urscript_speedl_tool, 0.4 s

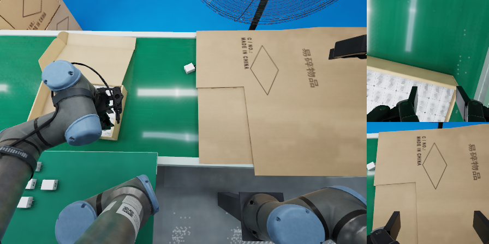R 353 337 255, 2 88 48, 100 1 -4, 87. L -284 681 234, 0 100 0, 15 0 -99, 49. Camera 760, -1 95 31, 100 1 0

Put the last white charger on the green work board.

speedl(in_tool([0.000, 0.000, 0.000, 0.00, 0.00, 0.00]), a=5) # right
rq_move(0) # right
speedl(in_tool([0.245, -0.178, 0.006, -0.01, 0.00, -0.19]), a=5) # left
rq_move(112) # left
